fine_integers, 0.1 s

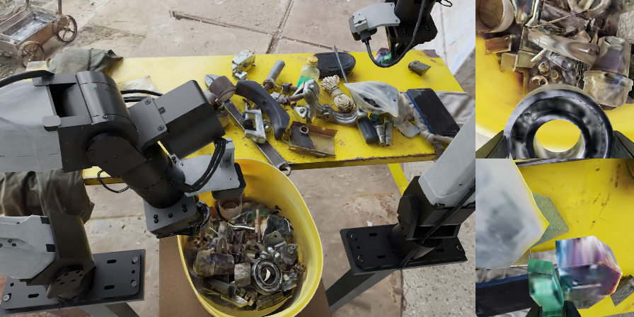R 335 -330 164, 11 -20 -97, 99 -9 13, 11. L 52 94 101, 2 -30 -95, -99 -15 3, 51. Camera -174 80 567, 56 -13 -82, -13 -99 6
33493,-33030,16411,21664,19522,-738,1092,5224,9416,10075,22092,-18881,3147,5057

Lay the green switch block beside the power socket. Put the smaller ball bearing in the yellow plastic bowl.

36639,-35693,15517,22070,19242,-559,0,3805,8297,9512,22521,-18724,3505,986
